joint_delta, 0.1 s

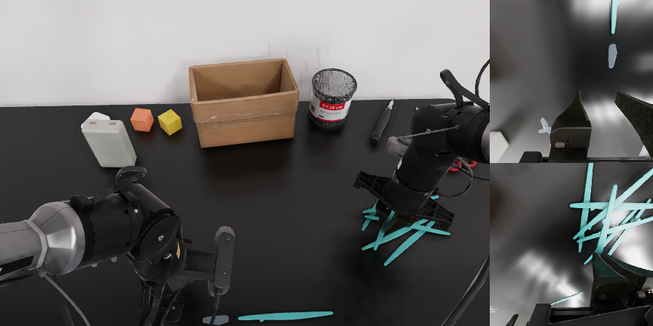R joints 15 107 -65 7 53 44, 316 -204 42, -5 5 -100, -54 -84 -1, 6. L joints -41 95 -47 2 46 56, 207 134 44, 1 -1 -100, -100 8 -1, 60. Camera 22 29 593, 61 0 -79, -1 -100 -1

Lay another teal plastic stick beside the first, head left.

R524487489484524395494 L583476517503508631501
